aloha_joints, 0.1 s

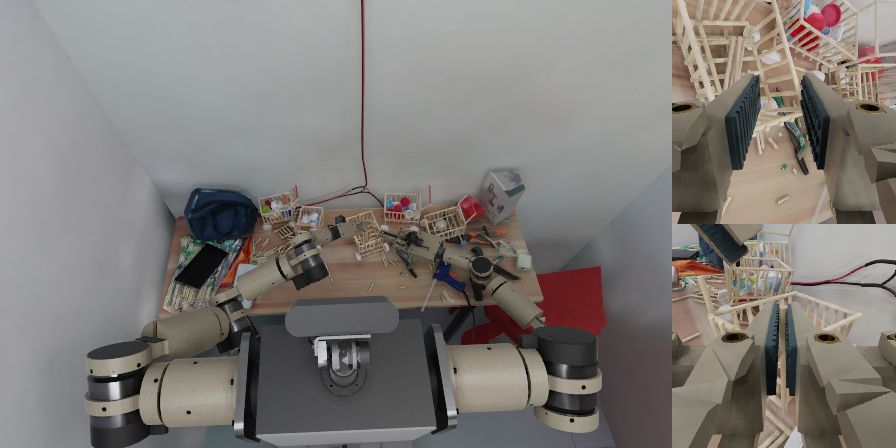R joints 124 -72 42 65 -65 27 -88, 504 -157 134, 52 82 -24, 85 -52 7, 3. L joints -122 -119 154 -72 0 67 -84, 506 -80 166, 48 -54 -69, 0 -78 62, 23. Camera -147 7 1267, 52 -1 -85, -4 -100 -2
[-2.136, -2.072, 2.687, -1.250, 0.000, 1.170, -1.463, 0.30, 2.170, -1.258, 0.736, 1.127, -1.143, 0.465, -1.529, 0.05]

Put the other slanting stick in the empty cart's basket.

[-2.149, -2.051, 2.702, -1.396, -0.023, 1.302, -1.461, 0.34, 2.170, -1.258, 0.736, 1.127, -1.143, 0.465, -1.529, 0.02]
